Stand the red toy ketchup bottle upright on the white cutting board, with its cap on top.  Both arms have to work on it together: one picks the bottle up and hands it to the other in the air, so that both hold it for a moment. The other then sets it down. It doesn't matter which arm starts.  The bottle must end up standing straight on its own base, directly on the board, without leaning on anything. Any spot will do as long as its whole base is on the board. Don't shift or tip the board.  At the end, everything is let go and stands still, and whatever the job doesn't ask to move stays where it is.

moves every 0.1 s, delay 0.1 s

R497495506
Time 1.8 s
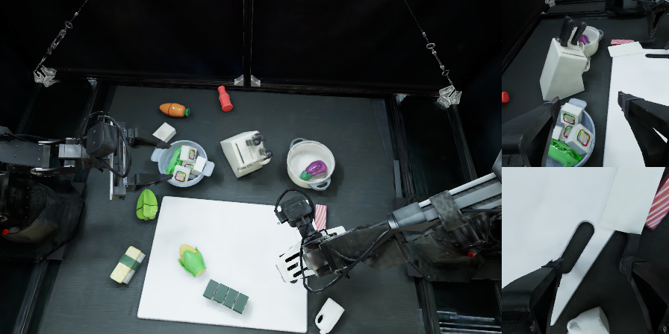C564 R528687290494598519589497545061 L458653332593533517515508401060

R493489512
R485475526
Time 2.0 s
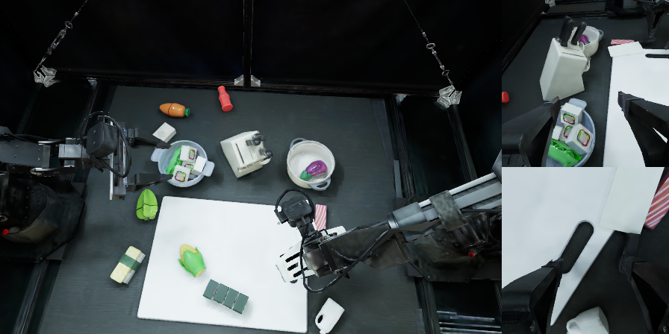C564 R529687290495598519589496546061 L458653332593533517515508401060

R475461537
R470451544501501504500
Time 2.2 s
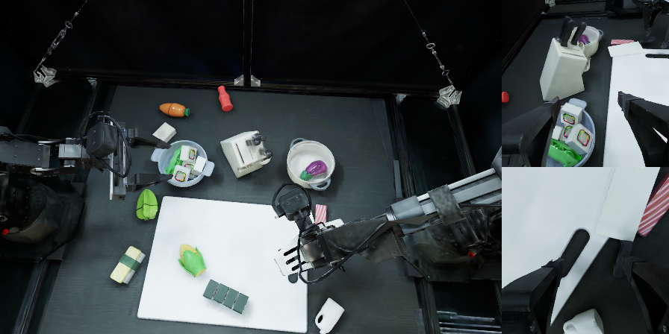C564 R527684295496598519588494547061 L458653332593533517515508401060

R470447545502502505500
R471447545503501505500
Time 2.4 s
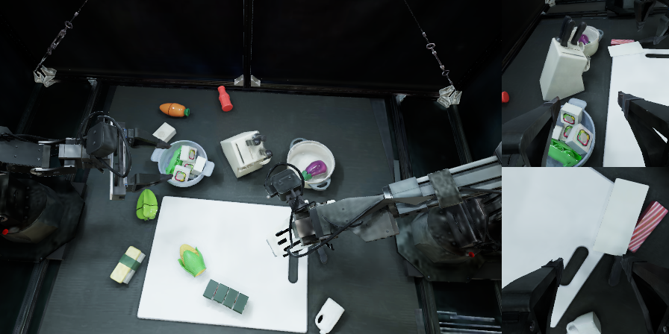C564 R523677302496598520589495546061 L458653332593533517515508401060

R471446547505501506500
R471447549506501507500
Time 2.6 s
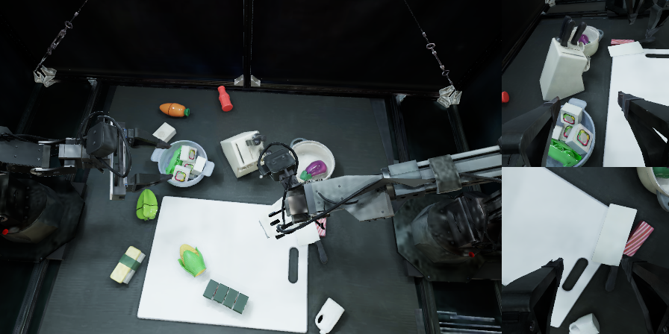C564 R519669309495598521589495546061 L458653332593533517515508401060

R471447550506501507500
R471450553506501507500
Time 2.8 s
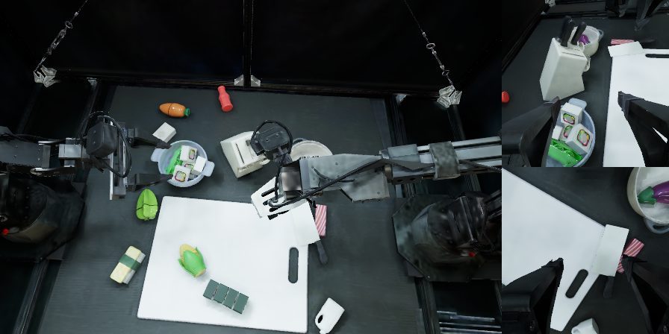C564 R515662317492597524589496545061 L458653332593533517515508401060

R472454555507501506500
R475463551506501505500
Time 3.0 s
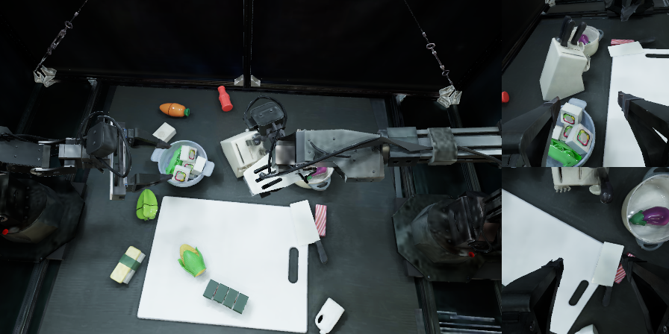C564 R511654325490596527589497545061 L458653332593533517515508401060

R478470546505500505500
R479475543505500505500
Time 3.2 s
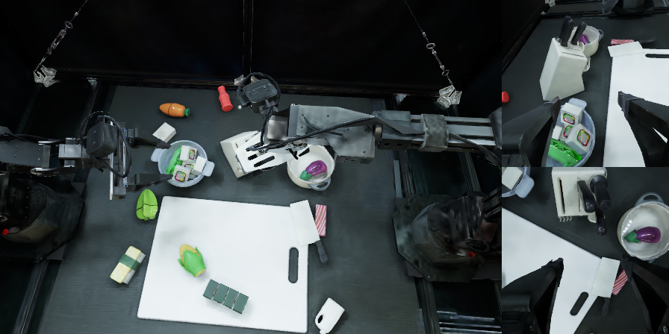C564 R507649333489595530589497545061 L458653332593533517515508401060

R485480531504501504500
R485484532504501504500
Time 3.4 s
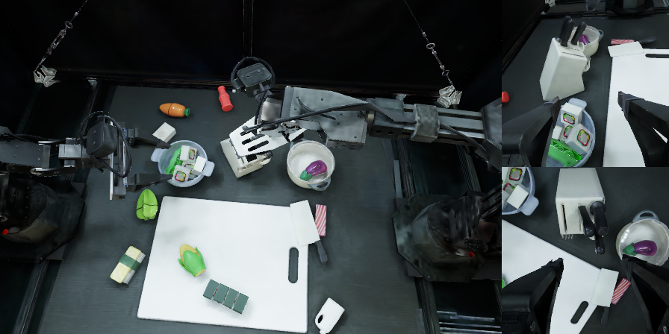C564 R504647339487594532590497544061 L458653332593533517515508401060

R483485536504500504500
R481485544505500504500
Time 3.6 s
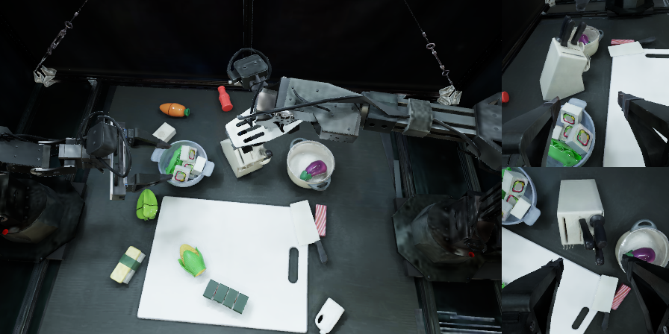C564 R502646343487594533590497544061 L458653332593533517515508401060

R487486535504501504500
R487490534505501505500
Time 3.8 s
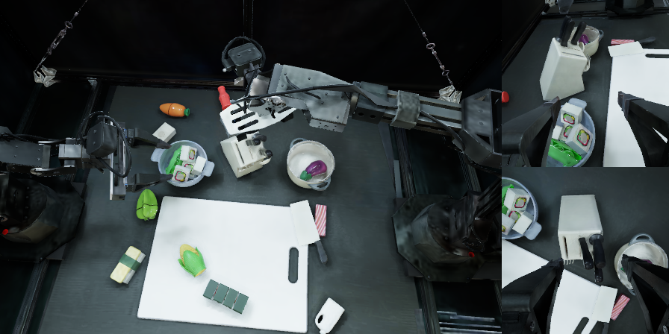C564 R500645349486593534590497544061 L458653332593533517515508401060

R484495536505500505500
R481498544505500505500
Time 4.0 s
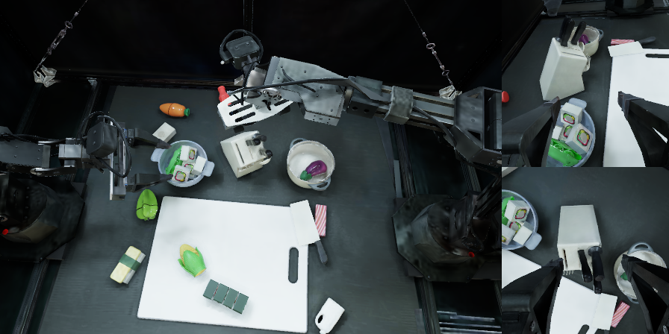C564 R498646354485592536590497544061 L458653332593533517515508401060

R487495535504500504500
R488498533505500504500
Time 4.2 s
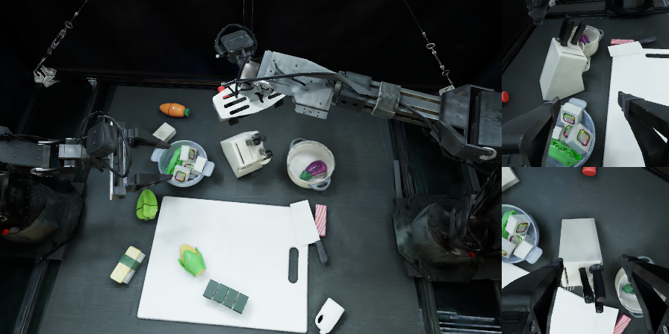C564 R495647360484592537590498544061 L458653332593533517515508401060

R486504533505500505500
R484509539506500505500
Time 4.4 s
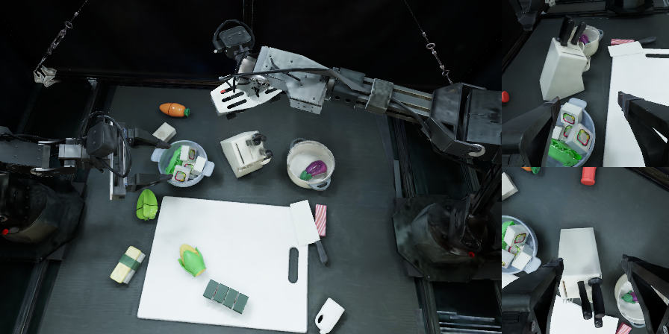C564 R494649364484591538590498544061 L458653332593533517515508401060

R489502532505500505500
R490504531505500505500
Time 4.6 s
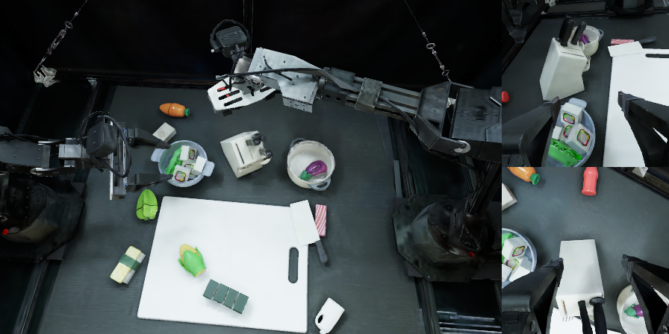C564 R492653369483590540590498543061 L458653332593533517515508401060

R488509531505500505500
R486515534506500505500
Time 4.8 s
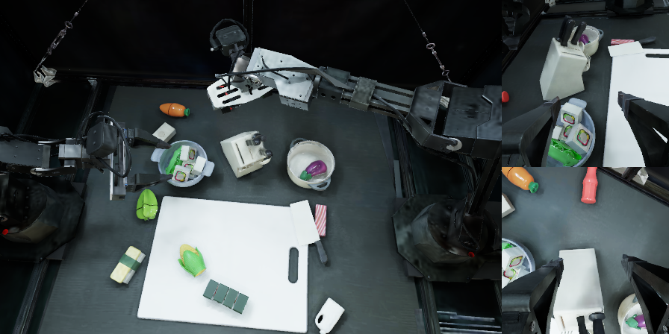C564 R490656373482589542590498543061 L458653332593533517515508401060

R490506527505501504500
R490507526505501505500
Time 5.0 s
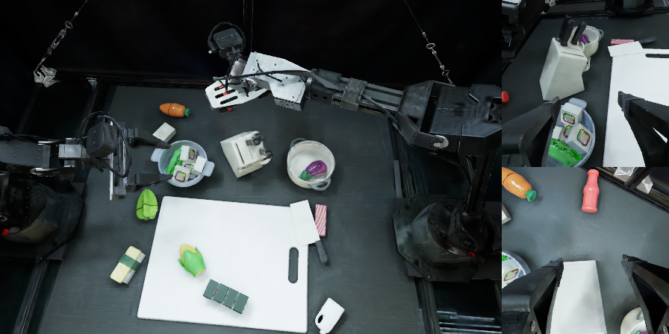C564 R489661377481588543590498544061 L458653332593533517515508401060

R489512527505501505500
R488518530506501505500
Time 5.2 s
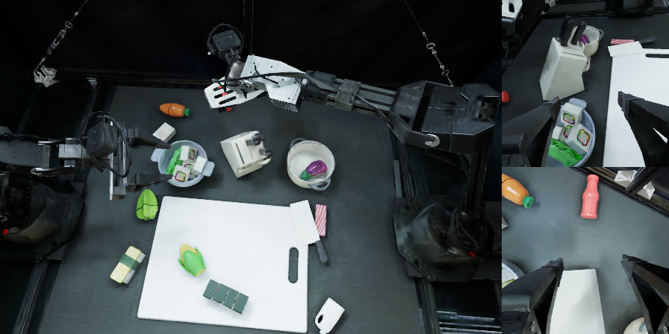C564 R487665380480587545590498543061 L458653332593533517515508401060

R492510525505501504500
R493508522504501504500
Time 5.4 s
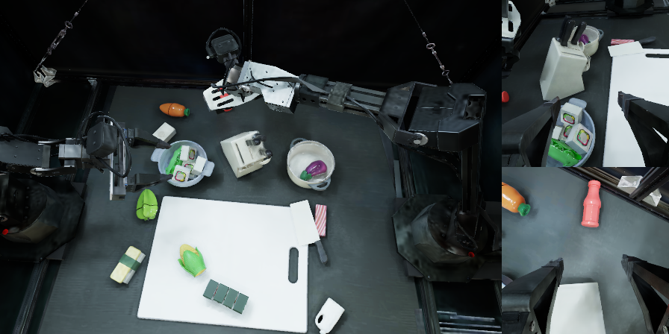C564 R486670383480586546590498543061 L458653332593533517515508401060

R492508521504500505500
R492509520504500504500
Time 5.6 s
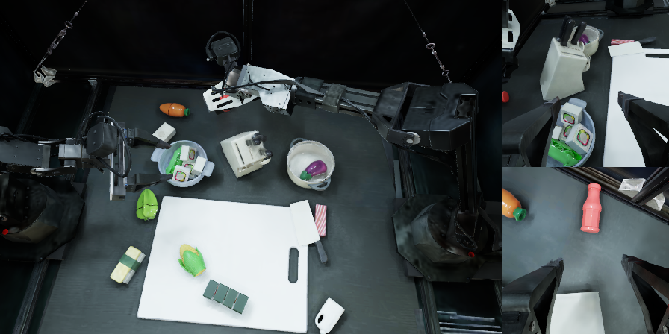C564 R485674385479586547590498543061 L458653332593533517515508401060

R494506520504501504500
R495503517503501503500
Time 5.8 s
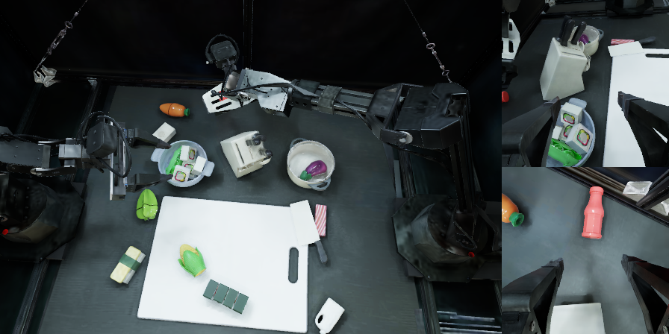C564 R484678388479585548590498543061 L458653332593533517515508401060

R495497515503500504500
R495495513503500504500
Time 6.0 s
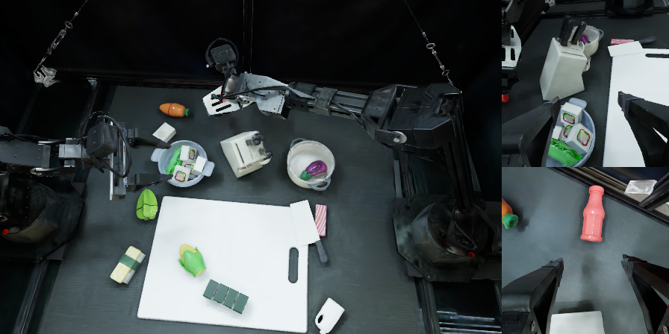C564 R484681389479585549590498543061 L458653332593533517515508401060

R495492513503501504500
R496493512502501503500
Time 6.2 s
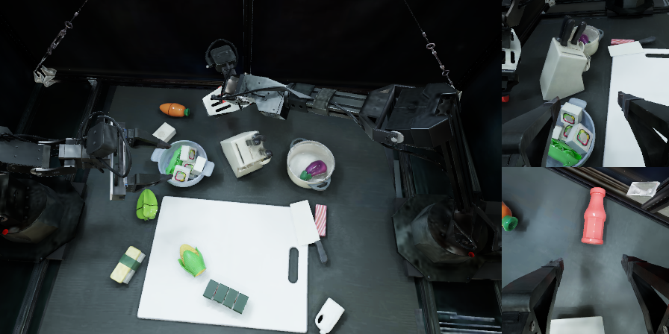C564 R483682390478584549590498543061 L458653332593533517515508401060

R496492512502501503500
R495489513502501504500
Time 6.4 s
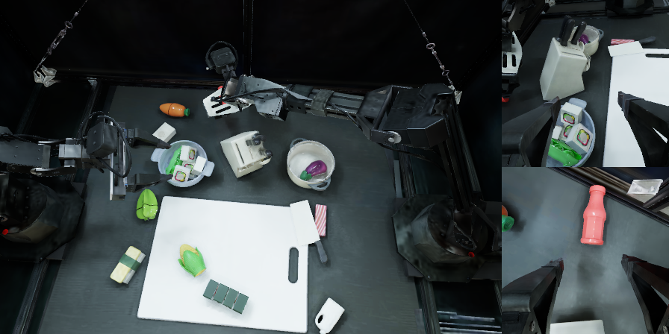C564 R483684390479585549590498543061 L458653332593533517515508401060

R495489512502501504500
R495490512502501504500
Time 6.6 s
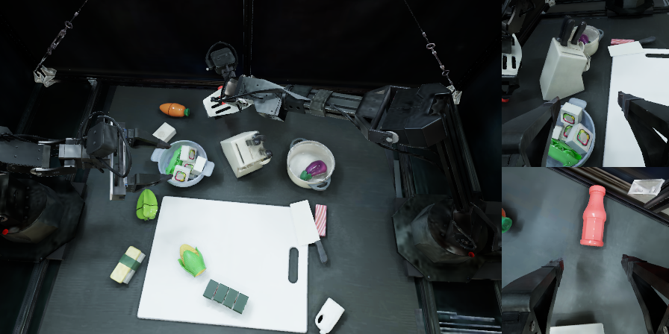C564 R483685390479585549590498543061 L458653332593533517515508401060

R495488511502500504500
R496486511503501504500
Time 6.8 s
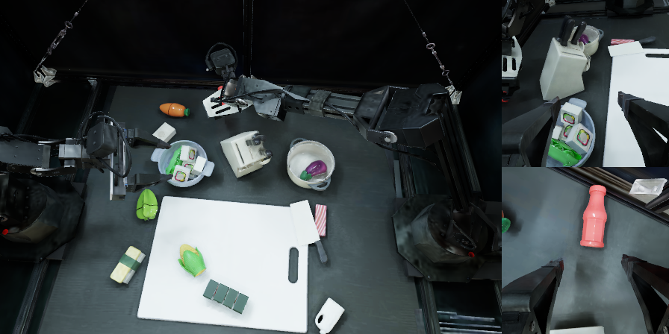C564 R483686391479585549590498543061 L458653332593533517515508401060

R496484511503501504500
R496484509502500503500
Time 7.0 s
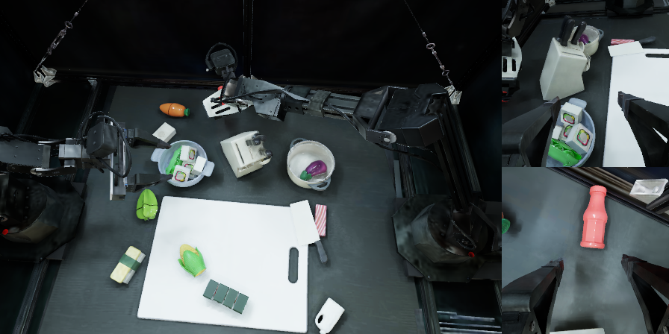C564 R483686391479585549590498543061 L458653332593533517515508401060

R496485509502500503500
R496484509502500504500
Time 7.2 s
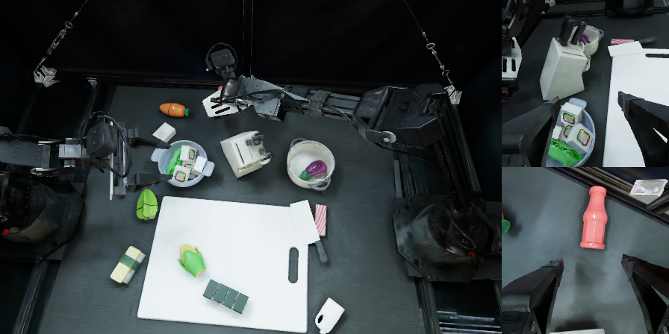C564 R483686391478584549590498543061 L458653332593533517515508401060

R498487508502500503500
R499489505
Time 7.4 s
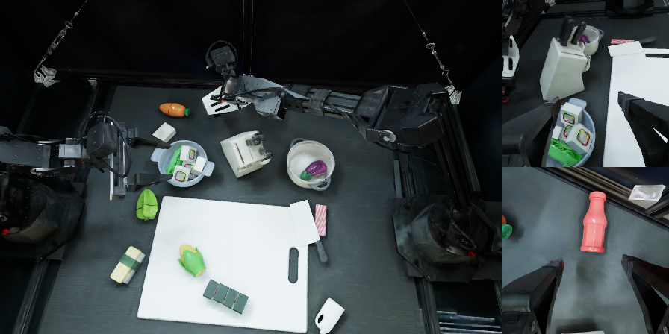C564 R483685392478584549591499542061 L458653332593533517515508401060

R498489503
R498490501
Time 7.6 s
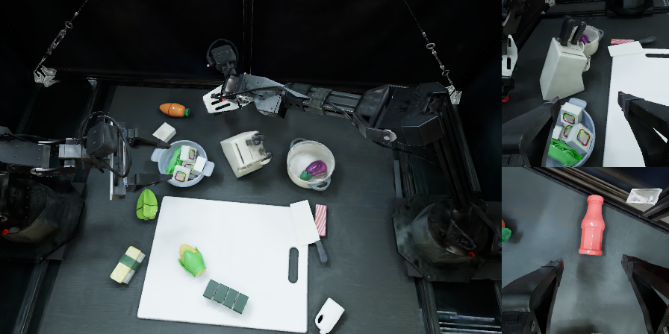C564 R483685393477584550591499542061 L458653332593533517515508401060

R498493500
R499495500
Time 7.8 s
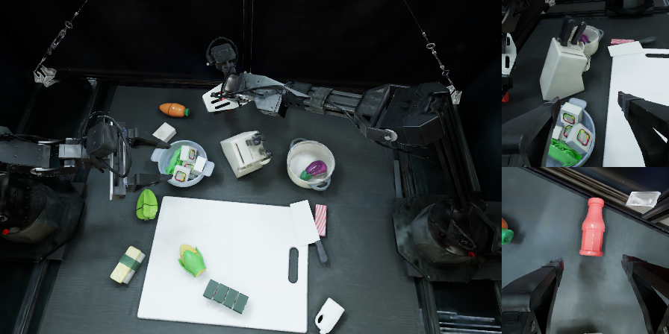C564 R482684393477583550591500542061 L458653332593533517515508401060

R500497501
hold
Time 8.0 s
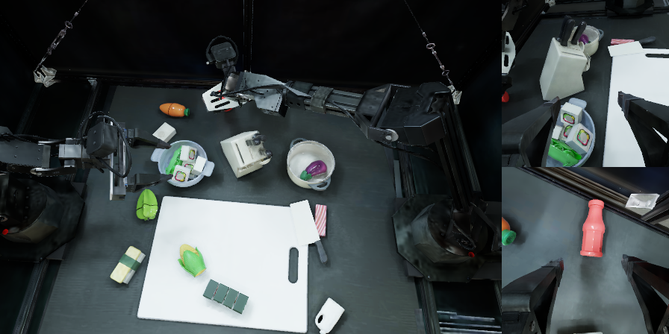C564 R482683393476583550591500542061 L458653332593533517515508401060

hold
hold
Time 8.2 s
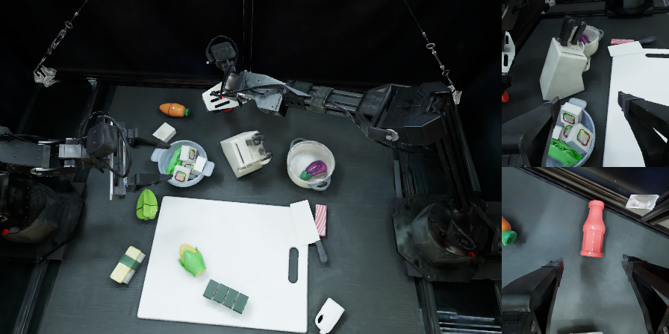C564 R482683393476583551590500543061 L458653332593533517515508401060

hold
R499509505
R497516509
R497522511500501499500
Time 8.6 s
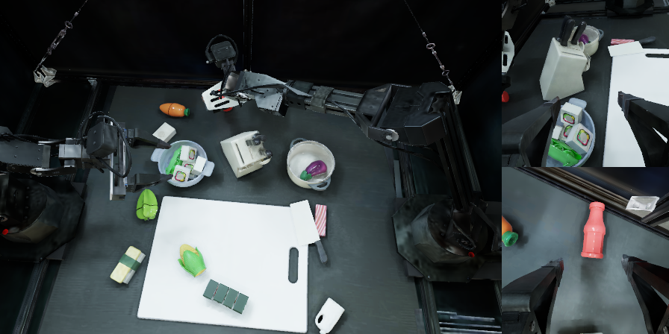C564 R482682394475582551590501543061 L458653332593533517515508401060

R500524508
R500524506
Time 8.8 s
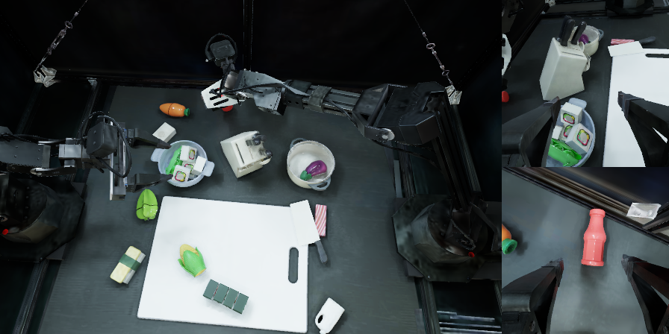C564 R481684396475582552590501543061 L458653332593533517515508401060

R499522505
R499522505
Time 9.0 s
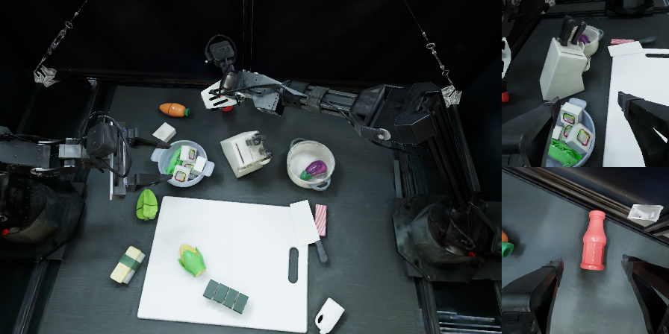C564 R481685397475582552591501542061 L458653332593533517515508401060

R500522505
R500520504
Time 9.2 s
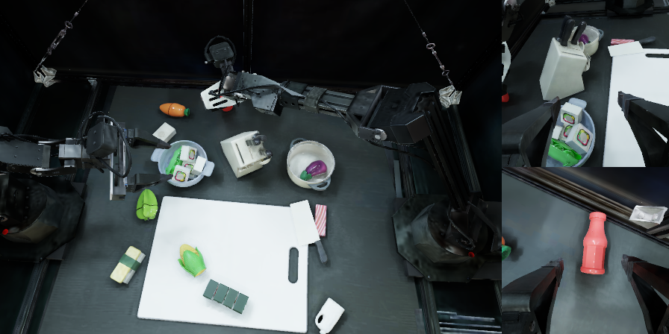C564 R480687398475582552591501542061 L458653332593533517515508401060

R501518503
R501518503
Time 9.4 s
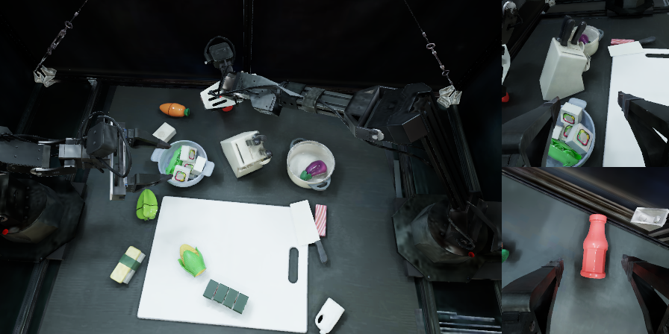C564 R480688399475582552591501542061 L458653332593533517515508401060

R501518503
R500519502
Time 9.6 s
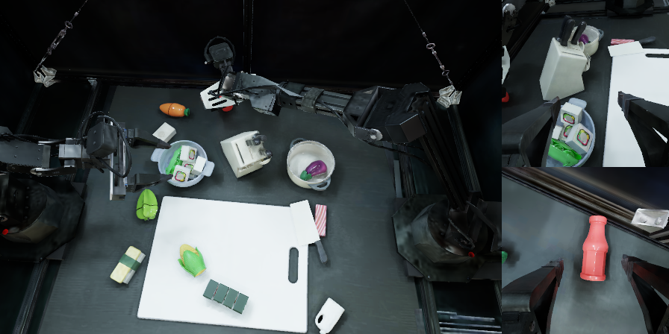C564 R480689400475582552591501542061 L458653332593533517515508401060

R501516501
R502515500
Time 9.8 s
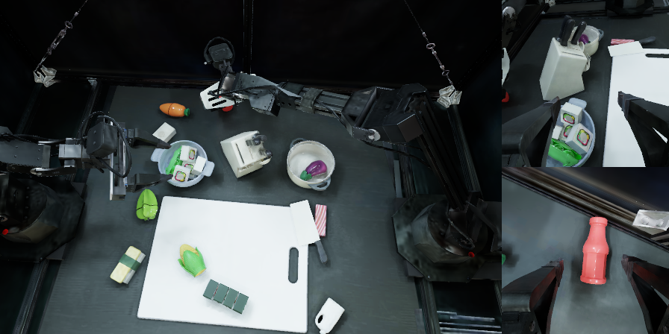C564 R479690400475582552591501542061 L458653332593533517515508401060

R501513499
R503514500
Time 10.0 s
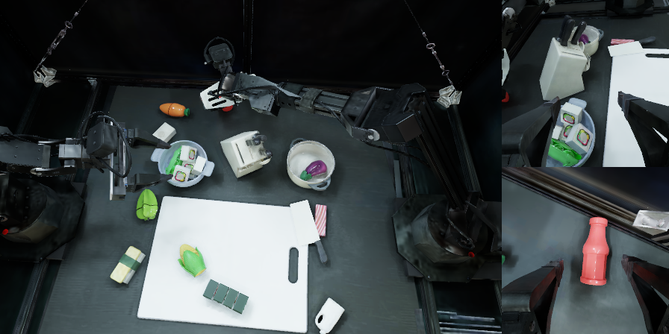C564 R479690400475582552591501542061 L458653332593533517515508401060

R503514500
R502513499
R502510499
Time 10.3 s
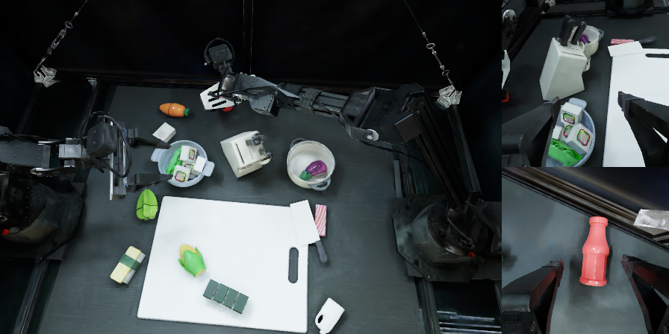C564 R479691400476582552591500542061 L458653332593533517515508401060

R501506500
R500504499
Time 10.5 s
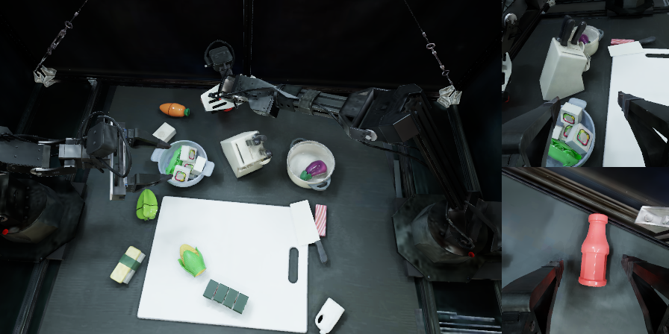C564 R480693400476583551591500542061 L458653332593533517515508401060

R500502499
hold
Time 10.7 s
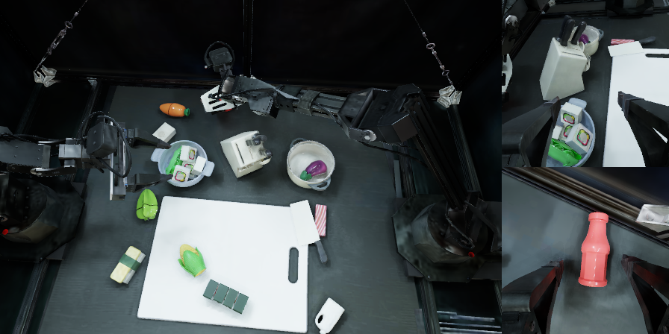C564 R480693400477583551591500542061 L458653332593533517515508401060

hold
R500500500500500500460 L500500500500500500486
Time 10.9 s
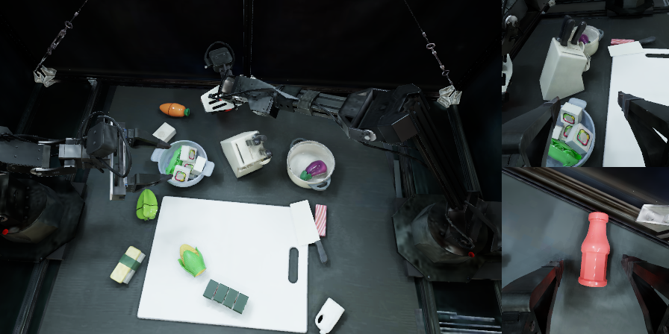C564 R480693400477583551591500542061 L458653332593533517515508401060

R500500500500500500460 L500500500500500500486
R500500500500500500460 L500500500500500500491
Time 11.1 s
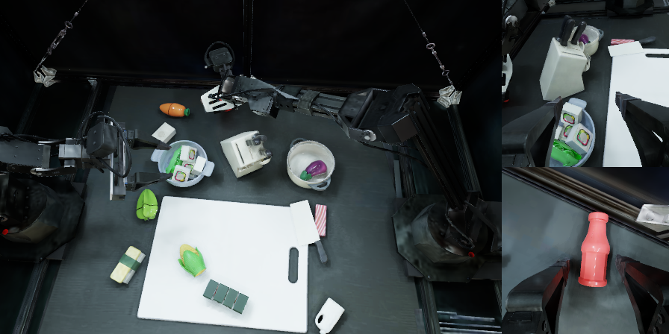C564 R480693400477583551591500542039 L458653332593533517515508401051

R500499500500500500471
R500500500500500500472
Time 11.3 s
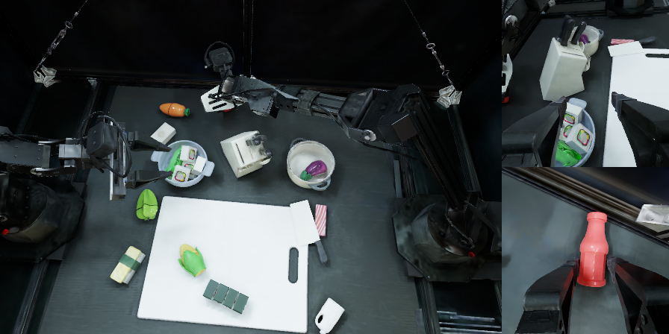C564 R480693400477583551591500542030 L458653332593533517515508401046

R500499500500500500472
hold
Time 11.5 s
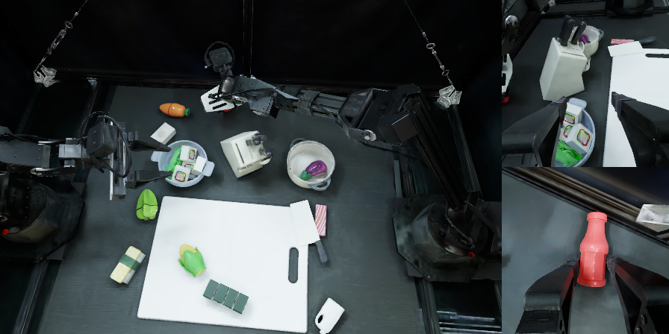C564 R480693400477583551591500542029 L458653332593533517515508401046

R500497499
R499495498
R498488493
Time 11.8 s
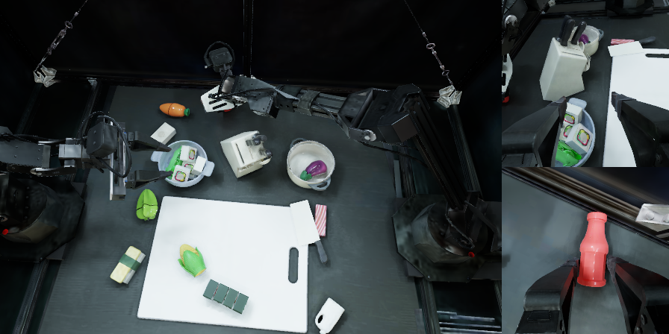C564 R480693400477583551591500542029 L458653332593533517515508401046

R497482489
R495470483502500501490
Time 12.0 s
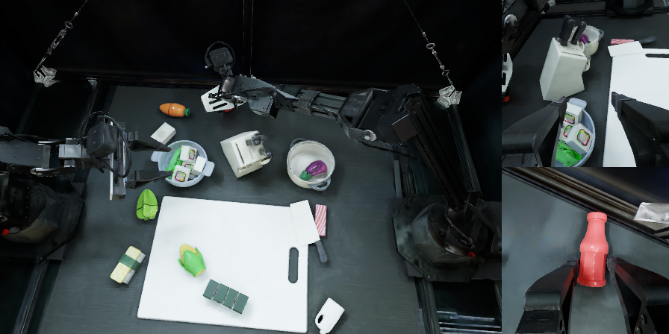C564 R481693400478583551591499541029 L458653332593533517515508401046

R491460477503499502490 L500499499
R491456471509497502490 L500499496
